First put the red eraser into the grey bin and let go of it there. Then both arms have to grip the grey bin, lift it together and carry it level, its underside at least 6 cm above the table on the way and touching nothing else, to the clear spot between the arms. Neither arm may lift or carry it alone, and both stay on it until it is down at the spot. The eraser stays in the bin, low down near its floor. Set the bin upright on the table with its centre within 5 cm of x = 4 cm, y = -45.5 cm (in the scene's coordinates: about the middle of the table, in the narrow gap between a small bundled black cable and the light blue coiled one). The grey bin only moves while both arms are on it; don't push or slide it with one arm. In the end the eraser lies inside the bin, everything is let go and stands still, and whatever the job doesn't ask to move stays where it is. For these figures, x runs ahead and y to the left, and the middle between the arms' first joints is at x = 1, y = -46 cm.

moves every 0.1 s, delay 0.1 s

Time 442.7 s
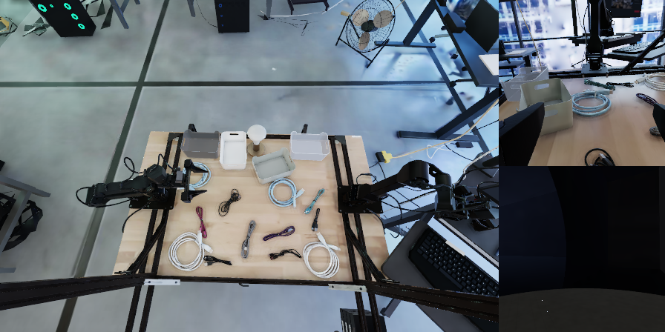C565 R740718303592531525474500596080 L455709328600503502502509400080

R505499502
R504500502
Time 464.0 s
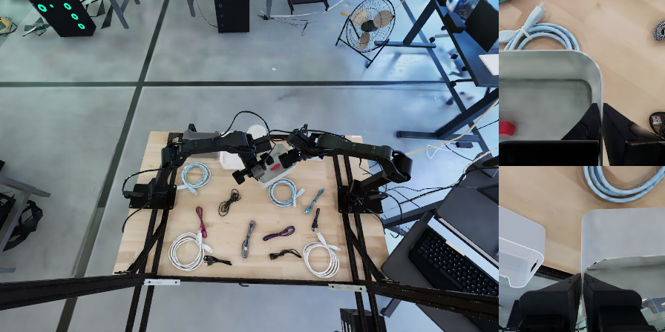C565 R544721363467589533418491443001 L509719331533589469418510444002

R478499494500481501499 L503501472498480500498
R477499494500480500499 L503500474498480500498
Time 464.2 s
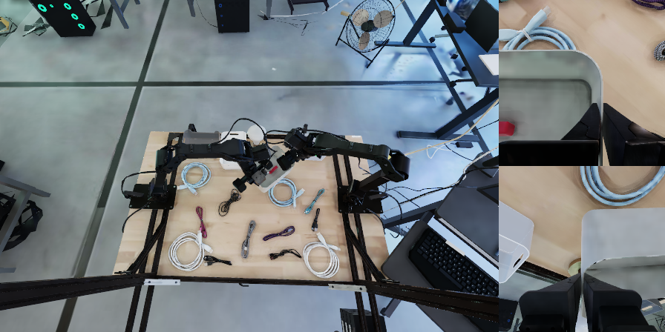C565 R540721361463589528427491433001 L509720325536589473426510433002

R476498494501480500499 L503499475499480500498
R475498493501481501499 L503500477498480500498
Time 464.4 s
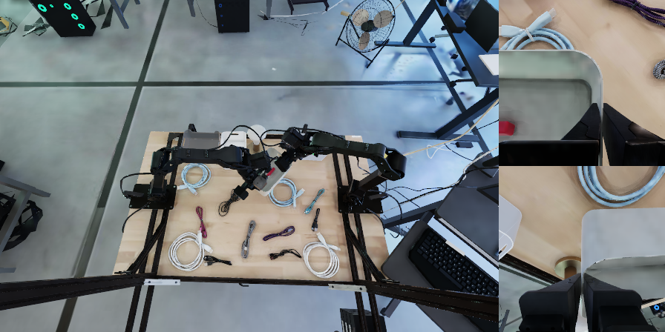C565 R535721360460589523436491423001 L510720320540589478436510423002

R475499493500481501499 L504501479498481500498
R474498493500480500499 L504499481498481500498
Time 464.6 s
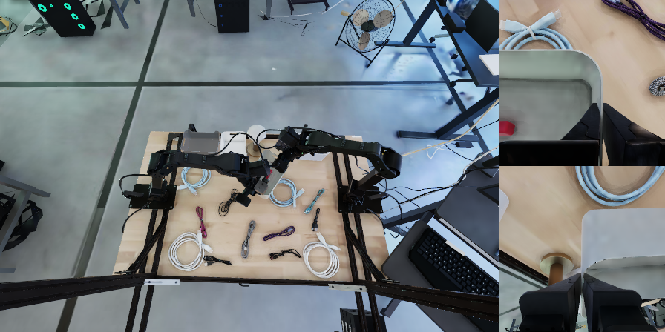C565 R532721359458589519444491417001 L510720316542589483445510417002

R472497493501480501499 L504499482499481500498
R471498492501481501499 L504499484498480500498
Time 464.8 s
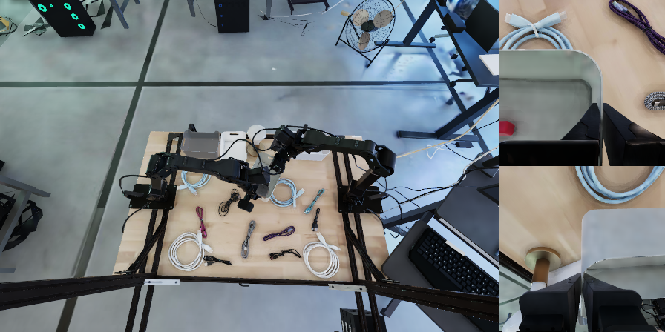C565 R527721358456589513456491411001 L511720313544589488456510411002

R472498492500481501499 L504500486498480500498
R471498491500481501499 L505500487499481500498
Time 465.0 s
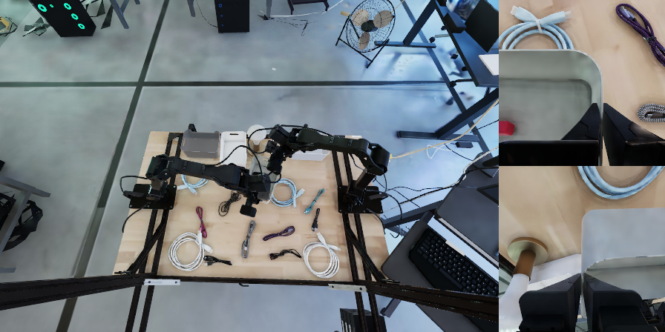C565 R520721356454589506471491405001 L512720309545589496472510405002

R471499491500481501499 L504501489499481500498
R470505491501480500499 L503506492499481500498
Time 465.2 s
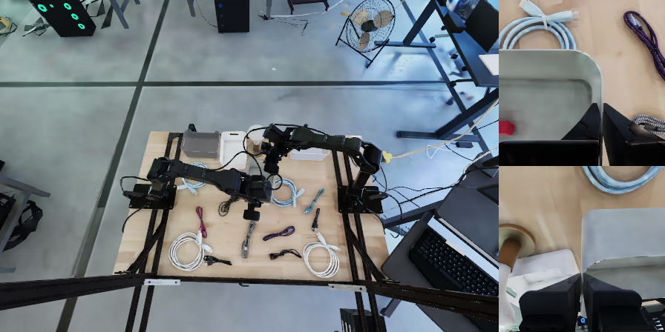C565 R514721354453588499485491402001 L513720307546589502485510402002

R469510491500481500499 L503512494498481500498
R480522495500488501499 L502523496499488500498
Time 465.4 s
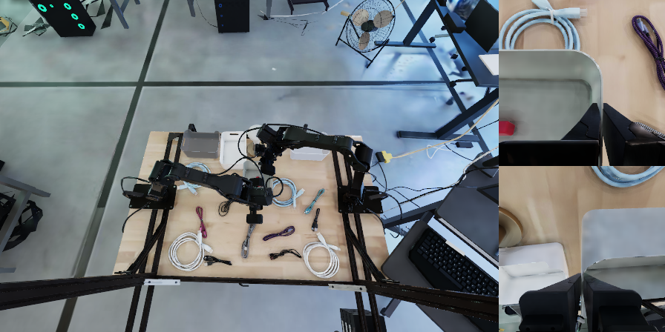C565 R508723352454589493498491400001 L513721305545589508498510401002

R492529497500495501499 L502530498499496499498
R498531500 L501533500
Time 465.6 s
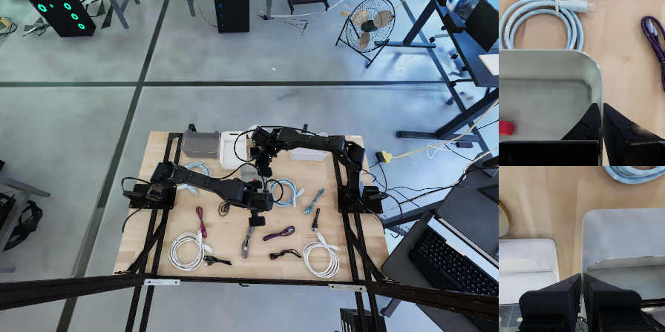C565 R505726351455588489506491401001 L514724305544589511506509401002

R498518500 L501518499
R498513500 L501514499
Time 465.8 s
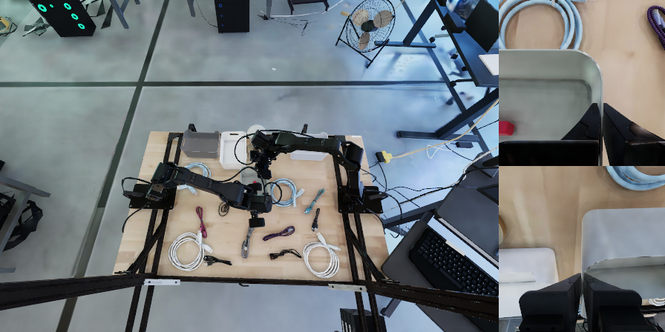C565 R505734351455589489505491401001 L514732305545589511506509401002

R498513500 L501515499
R499515500 L501516499
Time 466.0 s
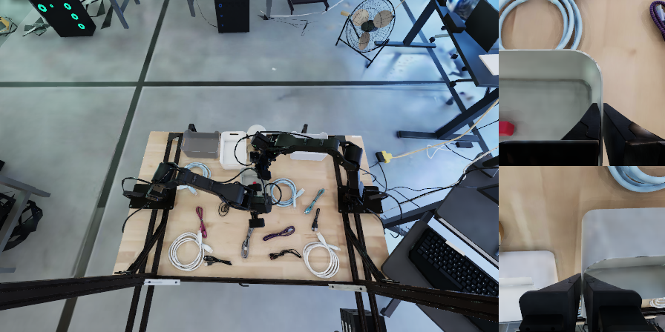C565 R505736351455589489505491401001 L514735305545589511506509401002

R499512500 L501513499
R499509500 L501510499
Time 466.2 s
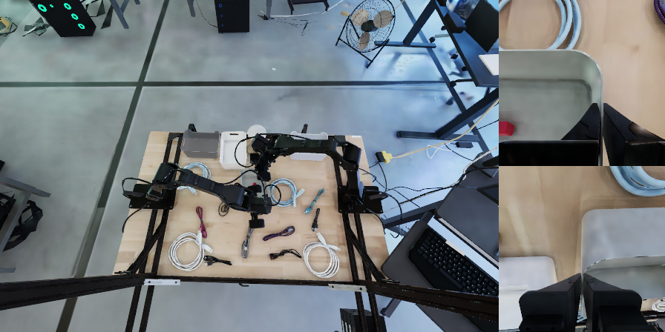C565 R505739351455589489505491401001 L514738305545589511506509401002

R499507499 L501508499
R499506499 L501506499
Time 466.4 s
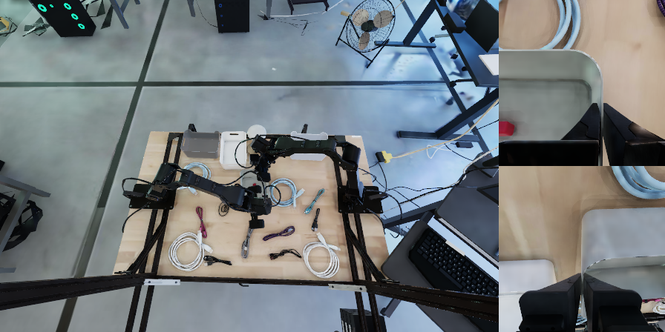C565 R505741351455589489505491401001 L514740305545589511506509401002

R499505500 L500506499
R499504500 L500505499
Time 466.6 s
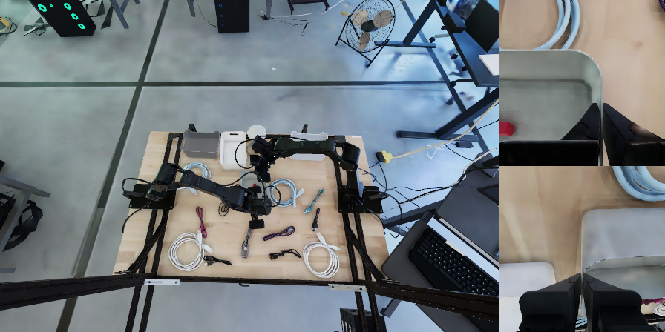C565 R505743351455589489505491401001 L514741305545589511506509401002

R499503500 L501504499
R499505500 L501505499
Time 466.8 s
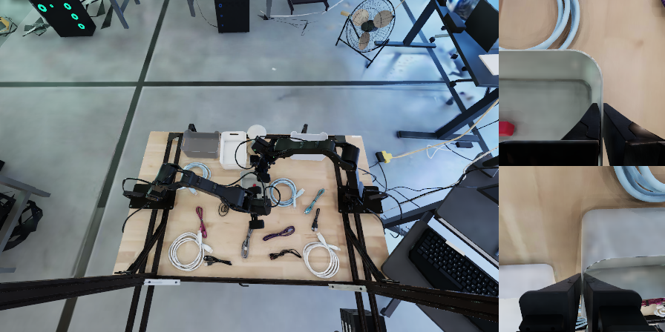C565 R505743351455589489505491401001 L514742305545589511506509401002

R499504500 L501504499
L500502500
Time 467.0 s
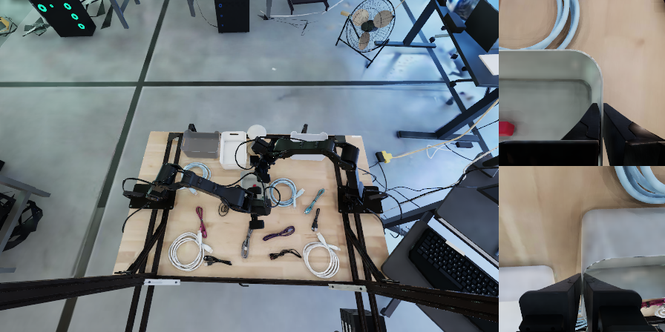C565 R505744351455589489505491401001 L514743305545589511506509401002

hold
hold
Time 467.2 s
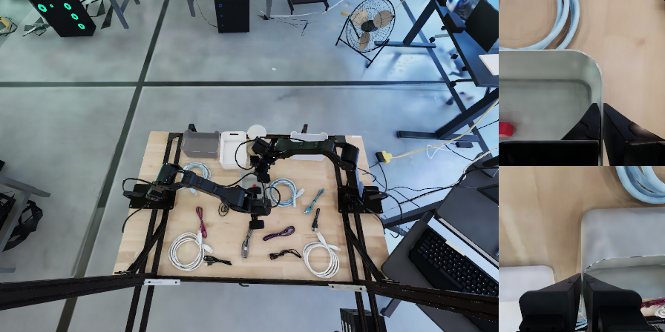C565 R505744351455589489505491401001 L514743305545589511506509401002

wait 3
R500499500500500500537 L500500499500500501536
R500500500500500500537 L500500499500499501536
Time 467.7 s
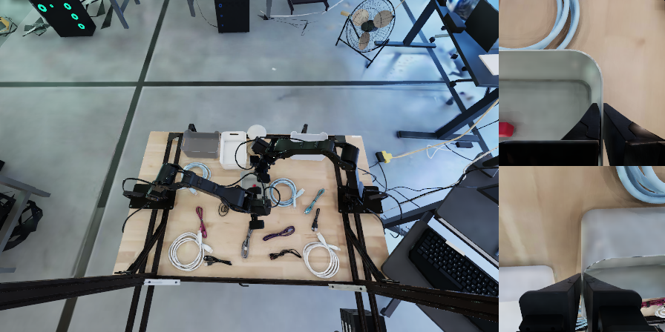C565 R505744351455588489505491401001 L514743305545589511506509401002

R500499499500499500528 L501498500500499500528
R500498499500500500509 L501497502501500499508
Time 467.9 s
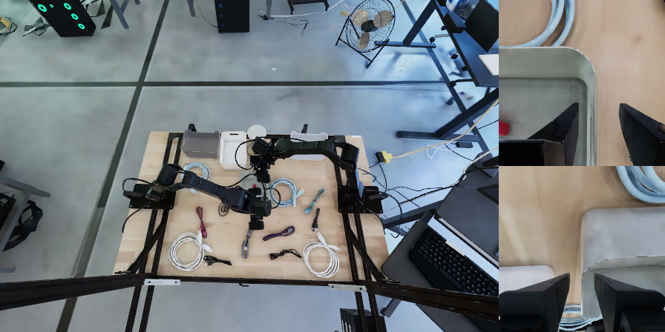C565 R505744351454588489505491401029 L513743304544589510505509401029

R506485499 L494485503
R512473499 L487474502
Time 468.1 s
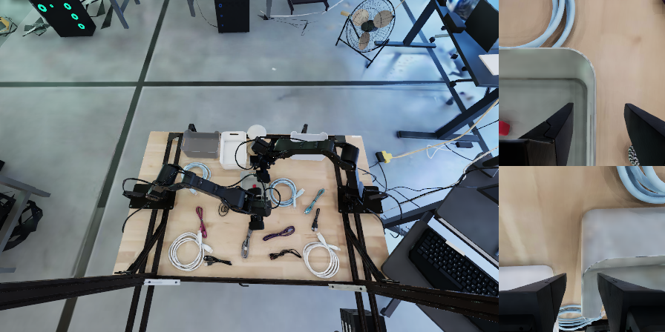C565 R505744351455588489506491401037 L513743304544589511505509401037

R522464499 L478463503
R528462498 L472461503
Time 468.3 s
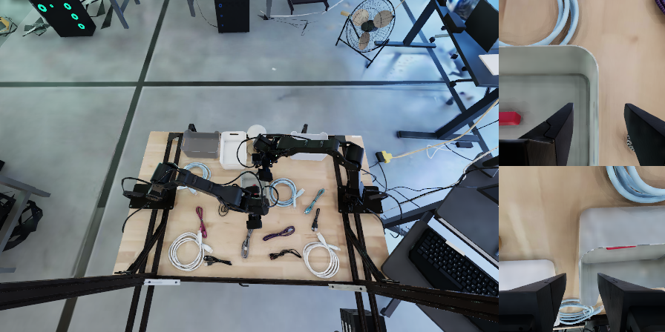C565 R508738351454588489505491401037 L510737304544589511505509401037

R533461498 L467461503
R535463498 L465464502
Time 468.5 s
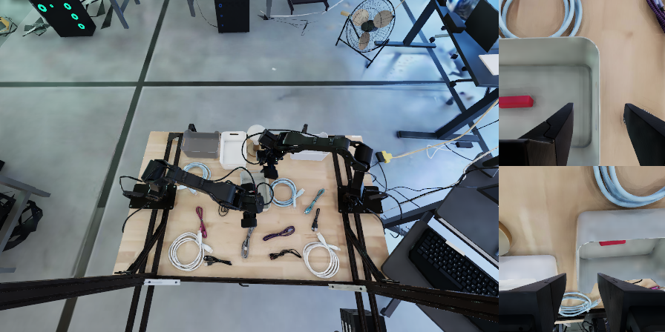C565 R512732351454588489505491401037 L506731304544589511505509401037

R522479499 L479478502
R508492499 L493492502
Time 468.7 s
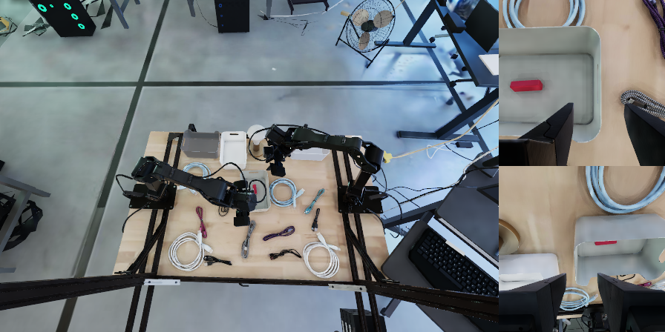C565 R519724351454588489505491401037 L499723305545589511505509401037

L500499502
hold
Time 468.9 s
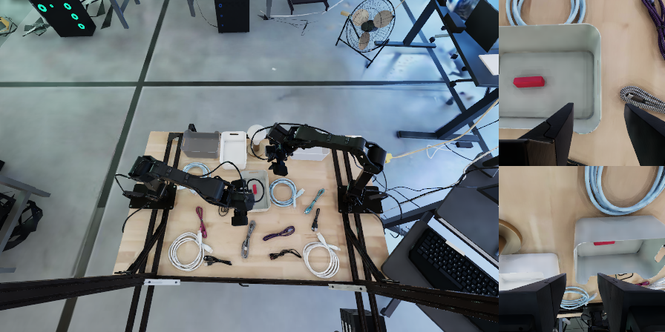C565 R521722351454588489505491401037 L497721305545589511505509401037

hold
L501499502
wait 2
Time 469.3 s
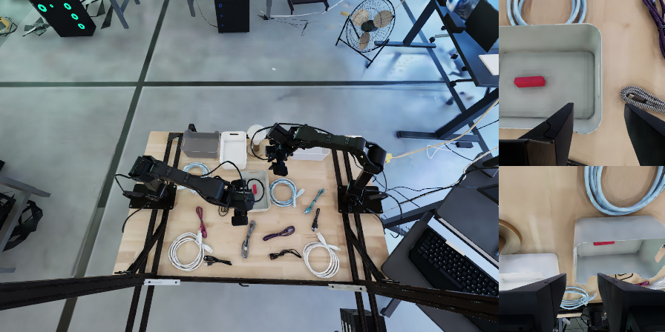C565 R521722351454588489505491401037 L497721305545589511505510401037

hold
hold
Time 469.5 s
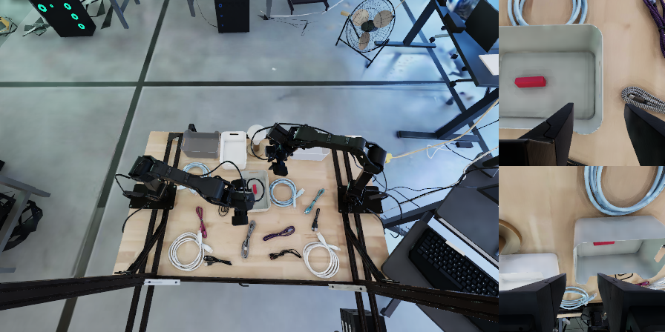C565 R521722351454588489505491401037 L497721305545589511505510401037

hold
hold
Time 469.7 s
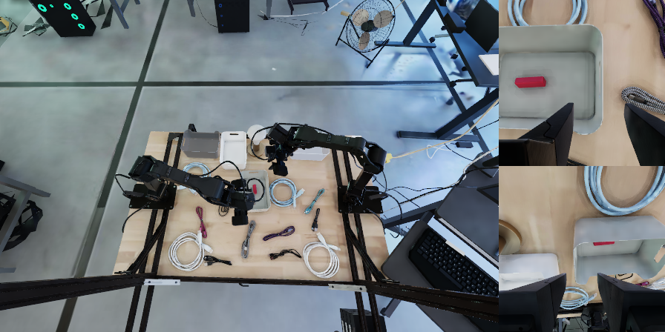C565 R521722351454588489505491401037 L497721305545589511505510401037

hold
hold
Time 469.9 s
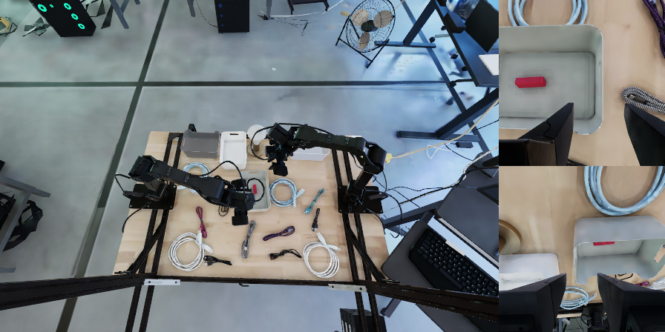C565 R521722351454588489505491401037 L497721305545589511505510401037

hold
hold
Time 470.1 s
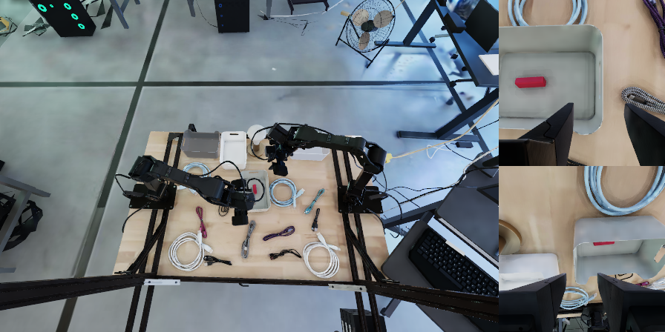C565 R521722351454588489505491401037 L498721305545589511505510401037

hold
hold
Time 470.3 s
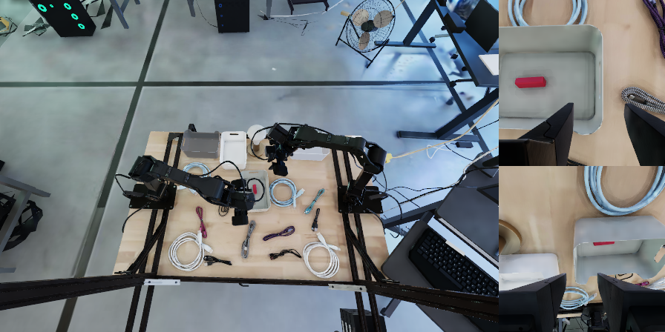C565 R521722351454588489505491401037 L498721305545589511505510401037

hold
hold
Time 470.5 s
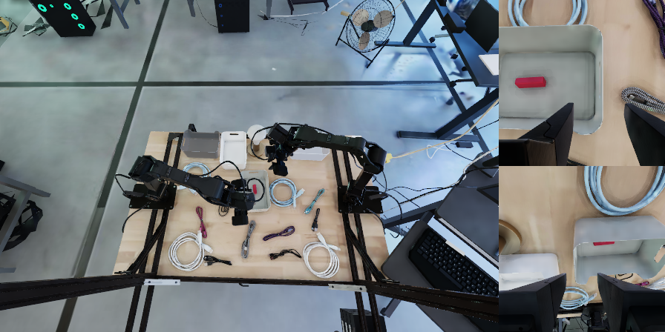C565 R521722351454588489505491401037 L498721305545589511505510401037

done
